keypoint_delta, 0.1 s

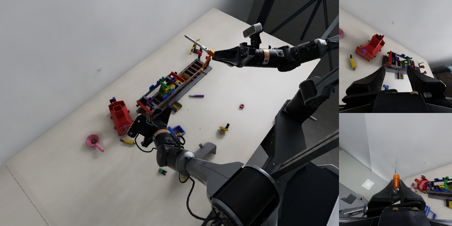R 148 450 482, -99 -10 -3, -10 80 59, 14. L -66 633 375, -31 46 83, 54 -64 55, 55. Camera 797, 0 85 52, 100 0 0

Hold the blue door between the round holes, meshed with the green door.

R500500500499511508501489492 L509528490517503503526519499
